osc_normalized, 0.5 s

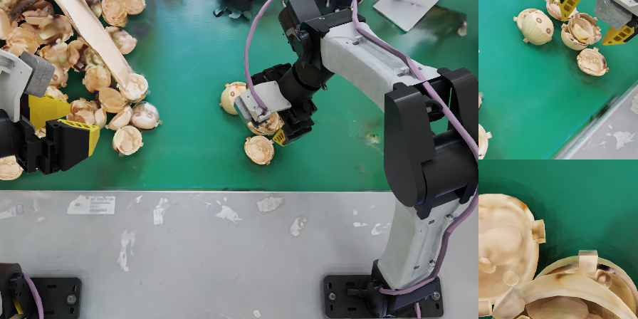R 311 -111 24, -20 39 -90, 86 51 3, 75. L 227 171 220, 39 -75 -54, -60 -65 47, 76. Camera -7 -8 849, 28 -6 -96, -1 -100 6

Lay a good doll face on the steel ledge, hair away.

[-0.002, -0.009, 0.018, 0.003, 0.007, -0.002, 0.15, -0.090, -0.418, -0.130, -0.369, -0.164, -0.383, -0.62]
